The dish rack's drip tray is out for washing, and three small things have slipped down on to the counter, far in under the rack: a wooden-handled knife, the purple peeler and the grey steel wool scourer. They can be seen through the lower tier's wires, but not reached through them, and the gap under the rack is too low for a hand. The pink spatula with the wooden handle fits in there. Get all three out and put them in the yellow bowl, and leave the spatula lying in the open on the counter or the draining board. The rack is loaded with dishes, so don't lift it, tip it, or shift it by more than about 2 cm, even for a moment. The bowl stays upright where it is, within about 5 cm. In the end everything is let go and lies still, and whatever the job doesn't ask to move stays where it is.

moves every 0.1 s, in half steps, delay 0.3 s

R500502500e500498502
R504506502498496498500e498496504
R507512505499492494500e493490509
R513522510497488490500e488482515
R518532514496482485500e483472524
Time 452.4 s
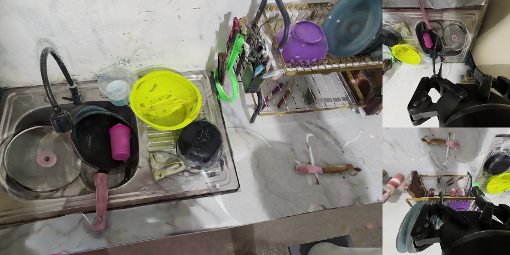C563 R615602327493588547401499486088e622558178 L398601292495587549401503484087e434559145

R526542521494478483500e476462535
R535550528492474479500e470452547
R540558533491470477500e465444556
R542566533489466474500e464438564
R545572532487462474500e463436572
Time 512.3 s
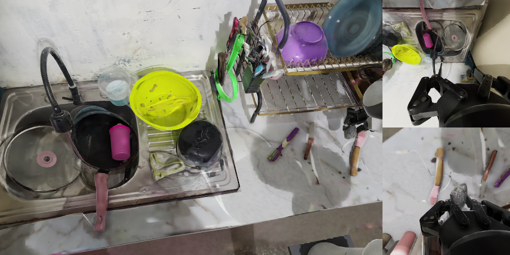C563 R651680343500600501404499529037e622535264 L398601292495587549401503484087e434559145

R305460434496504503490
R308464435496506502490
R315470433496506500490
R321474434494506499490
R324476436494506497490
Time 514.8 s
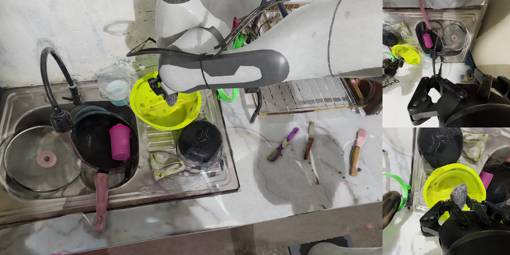C563 R494667363495600499409495458037e584559292 L398601292495587549401503484087e434559145

R500628518505498493490
R500602518507498493490
R498576520509498493490
R498550520511498493490
R498534520511498493490
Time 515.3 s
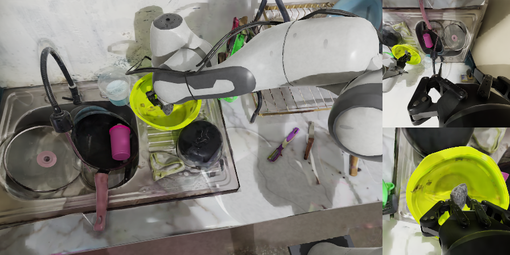C563 R492690365497600495411495455037e578573300 L398601292495587549401503484087e434559145

R498516520511498493490
R500504518509500495490
R500496518509500495490
R502492518509500495490
R502492516509500493490
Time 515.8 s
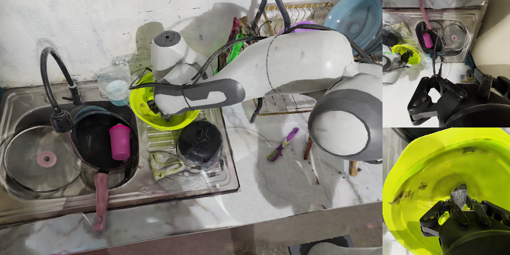C563 R491701366497600496411496455037e575580302 L398601292495587549401503484087e434559145

R502494514509500493490
R503496510507500495490
R501496506505502495490
R502498502
hold
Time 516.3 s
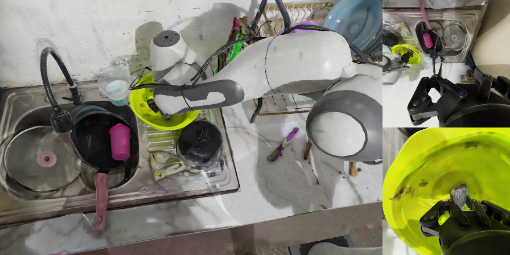C563 R491700367498600498411498454037e575580302 L398601292495587549401503484087e434559145

R504498498
R504498498
R506498499
R504498498
hold
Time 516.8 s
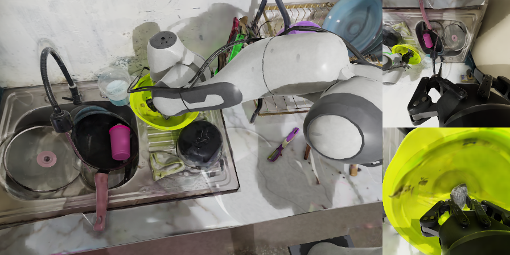C563 R491700368500600500411500455037e574580301 L398601292495587549401503484087e434559145

hold
hold
R500498498500500502526
R500498498500500502526
R500496498500500502526
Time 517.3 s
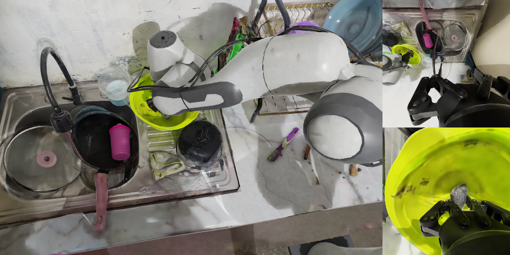C563 R491700368500600500411500455037e574580301 L398601292495587549401503484087e434559145

R500496498500500502519
R500494498500500502511
R500494498
R500452498
R500410498
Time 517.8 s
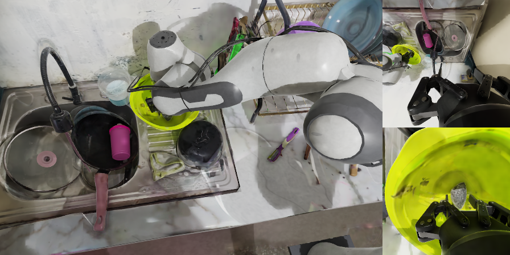C563 R491700368500600500411500455062e574580301 L398601292495587549401503484087e434559145

R500370496
R503344490
R506334485
R508334481
R519358474494498499500
